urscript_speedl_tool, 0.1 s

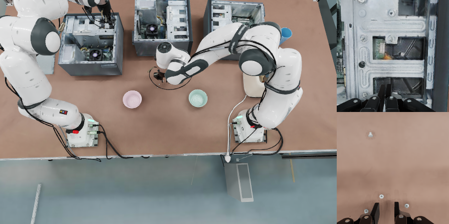R -14 1115 518, 0 100 -3, 100 0 3, 26. L -360 972 850, -3 100 0, -4 0 100, 6. Camera 1144, 1 97 26, 100 -1 0

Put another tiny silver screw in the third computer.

speedl(in_tool([0.000, 0.000, 0.000, 0.00, 0.00, 0.00]), a=5) # right
rq_move(182) # right
speedl(in_tool([0.000, 0.000, 0.000, 0.01, 0.00, -0.04]), a=5) # left
rq_move(255) # left
